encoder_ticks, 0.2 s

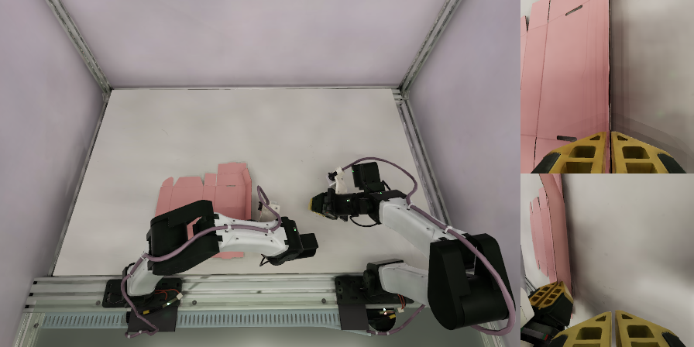R joints 8 70 26 -20 -45 25, 215 -154 68, 20 74 -64, -1 -65 -76, 0. L joints -78 121 78 -66 -43 -74, 175 24 33, 61 38 -70, -2 -87 -49, 1. Camera -112 -3 852, 49 -1 -87, -1 -100 0
2144,2849,2347,1826,1541,2332,0,1164,3428,2933,1302,1562,1203,1

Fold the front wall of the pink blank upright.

2144,2849,2347,1826,1541,2332,0,1165,3422,2926,1309,1557,1205,0
